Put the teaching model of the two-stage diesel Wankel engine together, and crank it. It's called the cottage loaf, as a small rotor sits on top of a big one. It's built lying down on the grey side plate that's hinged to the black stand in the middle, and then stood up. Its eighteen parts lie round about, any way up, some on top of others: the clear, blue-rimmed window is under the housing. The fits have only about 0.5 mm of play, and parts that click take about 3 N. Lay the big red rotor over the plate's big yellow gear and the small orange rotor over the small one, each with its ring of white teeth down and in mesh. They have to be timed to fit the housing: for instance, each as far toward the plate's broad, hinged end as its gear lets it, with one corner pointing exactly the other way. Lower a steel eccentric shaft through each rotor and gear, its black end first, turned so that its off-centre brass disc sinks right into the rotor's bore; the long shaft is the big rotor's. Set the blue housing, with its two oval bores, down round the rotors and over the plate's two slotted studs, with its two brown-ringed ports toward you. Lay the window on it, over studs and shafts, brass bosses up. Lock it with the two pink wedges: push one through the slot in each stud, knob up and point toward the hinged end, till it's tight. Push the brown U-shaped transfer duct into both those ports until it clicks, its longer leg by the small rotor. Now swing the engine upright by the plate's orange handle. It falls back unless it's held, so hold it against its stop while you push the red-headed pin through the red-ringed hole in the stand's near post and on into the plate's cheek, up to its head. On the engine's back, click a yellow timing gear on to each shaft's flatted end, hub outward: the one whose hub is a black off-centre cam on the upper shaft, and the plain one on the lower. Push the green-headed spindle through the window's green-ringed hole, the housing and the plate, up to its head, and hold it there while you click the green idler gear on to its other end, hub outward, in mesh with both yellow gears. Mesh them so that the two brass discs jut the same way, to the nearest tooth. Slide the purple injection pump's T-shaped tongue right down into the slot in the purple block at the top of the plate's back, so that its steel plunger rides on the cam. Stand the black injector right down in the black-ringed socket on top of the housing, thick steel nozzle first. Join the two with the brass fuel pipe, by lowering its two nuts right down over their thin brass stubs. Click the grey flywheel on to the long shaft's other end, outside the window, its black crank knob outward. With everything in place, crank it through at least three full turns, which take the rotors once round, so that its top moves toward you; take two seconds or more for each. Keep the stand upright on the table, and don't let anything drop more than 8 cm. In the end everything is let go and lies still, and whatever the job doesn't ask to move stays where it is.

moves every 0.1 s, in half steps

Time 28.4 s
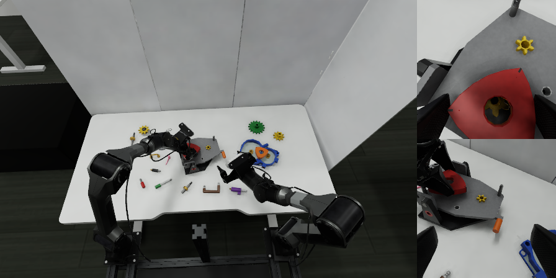C556 R510706356452545576581489558097 L469726383539586534567499426086

L498504508
L496504505
L496506502
L497506499
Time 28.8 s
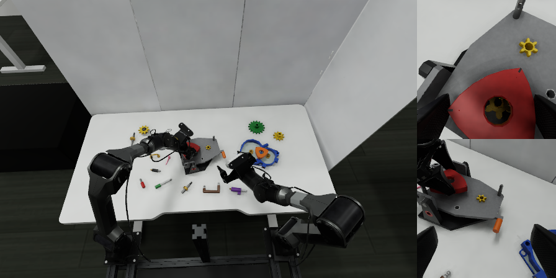C556 R510706356452545576581489558097 L469727384539585536568500427086

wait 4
L500498500
hold
L501502502
L501504502
hold
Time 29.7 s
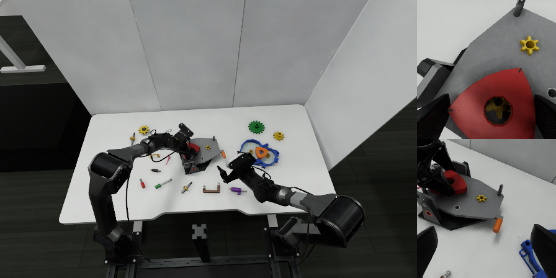C556 R510706356452545576581489558097 L469727384538585536568500427086

hold
hold
hold
L501502502
L503504501
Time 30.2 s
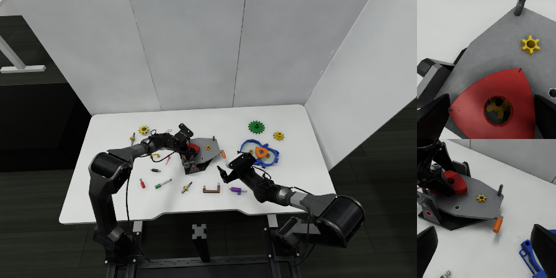C556 R510706356452545576581489558097 L469728384538585536568500427086

L503506501
L502508499
L502510499
L501512497
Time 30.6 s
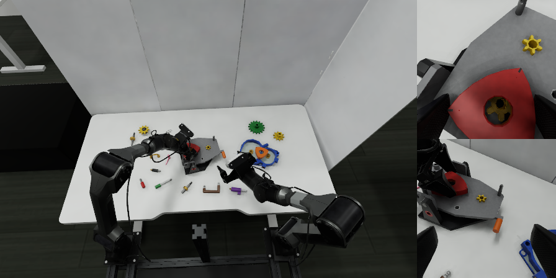C556 R510706356452545576581489558097 L469729385538585536568501427086

L501510497
L501506497
hold
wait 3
L500500500
